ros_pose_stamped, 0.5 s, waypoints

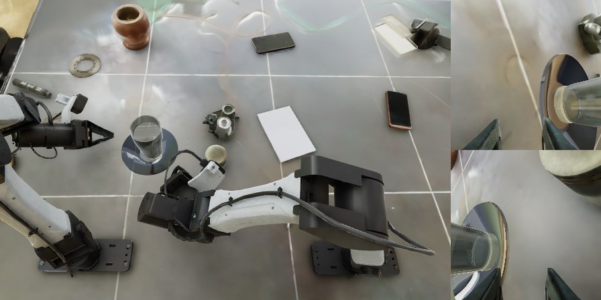R 190 105 48, 81 20 -55, -31 -64 -70, 33. L 294 315 47, 34 -74 -57, -27 -66 70, 32. Camera -84 25 720, 46 -4 -89, 1 -100 4
right_pose: {position: {x: 0.1898, y: 0.1049, z: 0.0477}, orientation: {x: -0.820, y: 0.320, z: -0.387, w: 0.275}}
right_gripper: {position: 0.0331}
left_pose: {position: {x: 0.2939, y: 0.3150, z: 0.0466}, orientation: {x: 0.886, y: -0.052, z: 0.217, w: 0.407}}
left_gripper: {position: 0.0322}

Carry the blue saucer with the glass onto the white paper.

right_pose: {position: {x: 0.1954, y: 0.1030, z: 0.0513}, orientation: {x: -0.815, y: 0.315, z: -0.405, w: 0.270}}
right_gripper: {position: 0.0342}
left_pose: {position: {x: 0.2945, y: 0.3091, z: 0.0515}, orientation: {x: 0.877, y: -0.050, z: 0.222, w: 0.424}}
left_gripper: {position: 0.0316}
